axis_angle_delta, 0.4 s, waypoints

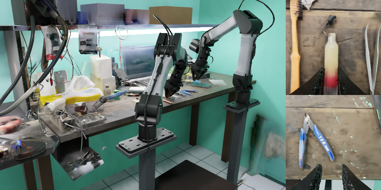R 319 -332 87, 27 -1 -96, -1 -100 0, 31. L 330 -113 19, 42 0 -91, 0 -100 0, 20. Camera -567 785 416, 75 -60 -30, -62 -78 1

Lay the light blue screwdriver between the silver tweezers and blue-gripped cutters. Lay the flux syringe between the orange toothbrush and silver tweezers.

right position: 0.4 -0.5 1.3; rotation: 0.06 -0.96 0.28 3.9; gripper: 3.1
left position: -0.2 0.1 1.5; rotation: 0.55 0.65 -0.53 0.9; gripper: 3.3
